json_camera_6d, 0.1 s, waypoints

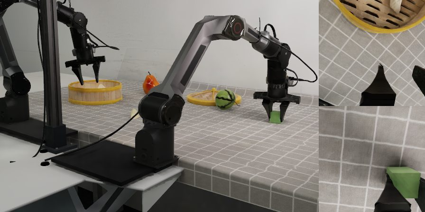R 378 36 1289, 10 91 39, 86 12 -50, 28. L -257 -96 1469, 15 93 34, 99 -14 -3, 49. Camera 336, 0 -98 -22
{"right": {"position": [0.378, 0.036, 1.289], "rotation": [0.498, -0.391, 0.774, 0.861, 0.117, -0.495], "gripper": 0.028}, "left": {"position": [-0.257, -0.096, 1.469], "rotation": [-0.017, -0.340, 0.940, 0.989, -0.143, -0.033], "gripper": 0.049}}

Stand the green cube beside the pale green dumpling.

{"right": {"position": [0.370, 0.010, 1.282], "rotation": [0.495, -0.395, 0.774, 0.862, 0.109, -0.495], "gripper": 0.025}, "left": {"position": [-0.257, -0.096, 1.469], "rotation": [-0.015, -0.336, 0.942, 0.990, -0.137, -0.033], "gripper": 0.049}}
